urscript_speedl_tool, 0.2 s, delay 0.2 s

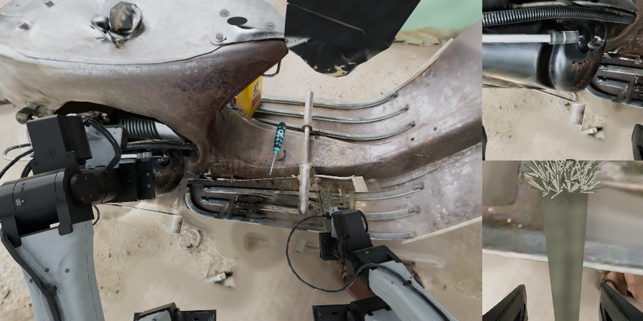R 249 810 173, 0 92 38, 100 0 2, 50. L -234 497 229, -3 86 50, 100 0 7, 98. Camera 1068, -1 88 48, 100 1 0

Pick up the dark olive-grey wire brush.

speedl(in_tool([-0.001, -0.001, -0.001, 0.00, 0.00, 0.00]), a=5) # right
rq_move(126) # right
speedl(in_tool([0.000, 0.000, 0.000, 0.00, 0.00, 0.00]), a=5) # left
rq_move(0) # left
